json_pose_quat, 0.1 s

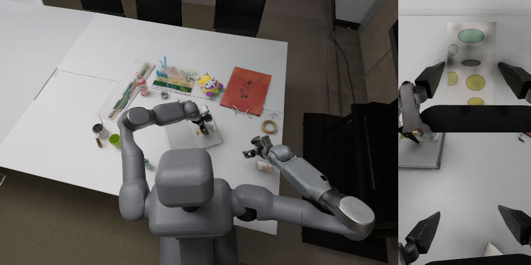R 352 -329 115, 47 24 -85, 46 -89 0, 87. L 547 -84 24, 10 -33 -94, -96 -29 0, 80. Camera -139 -43 1278, 47 0 -88, -3 -100 -2
{"right": {"position": [0.352, -0.329, 0.115], "rotation": [0.063, -0.934, -0.226, -0.269], "gripper": 0.087}, "left": {"position": [0.547, -0.084, 0.024], "rotation": [0.102, 0.790, -0.588, 0.140], "gripper": 0.080}}

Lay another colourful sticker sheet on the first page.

{"right": {"position": [0.352, -0.329, 0.116], "gripper": 0.088}, "left": {"position": [0.548, -0.082, 0.055], "rotation": [0.101, 0.792, -0.586, 0.140], "gripper": 0.081}}
